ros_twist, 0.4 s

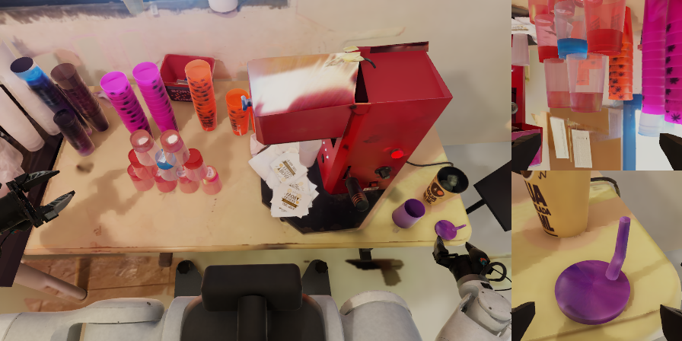R 267 -608 35, 85 -18 -50, -21 -98 0, 80. L 354 491 289, 69 -69 -19, 71 71 0, 79. Camera 1 -8 1015, 47 1 -88, 0 -100 -1

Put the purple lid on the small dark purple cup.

right_twist: {linear: {x: 0.066, y: -0.004, z: -0.037}, angular: {x: 0.00, y: 0.00, z: 0.00}}
right_gripper: {position: 0.080}
left_twist: {linear: {x: 0.000, y: 0.001, z: 0.000}, angular: {x: 0.00, y: 0.00, z: 0.00}}
left_gripper: {position: 0.079}
